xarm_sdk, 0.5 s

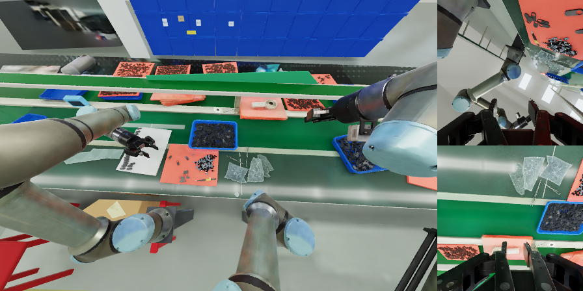R 387 -346 412, 44 5 -90, -4 100 4, 30. L 327 323 221, -42 -91 0, 82 -38 -42, 54. Camera 95 -11 773, 44 1 -90, 2 -100 0
right.set_servo_cartesian([387.2, -345.5, 412.4, 177.4, 26.2, -178.9])
right.set_gripper_position(291)
left.set_servo_cartesian([327.0, 323.1, 221.1, -90.3, 65.1, 154.7])
left.set_gripper_position(528)

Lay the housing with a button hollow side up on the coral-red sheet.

right.set_servo_cartesian([467.1, -246.4, 352.3, 174.2, 18.4, -169.5])
right.set_gripper_position(294)
left.set_servo_cartesian([326.9, 323.0, 221.0, -90.3, 65.2, 154.8])
left.set_gripper_position(526)
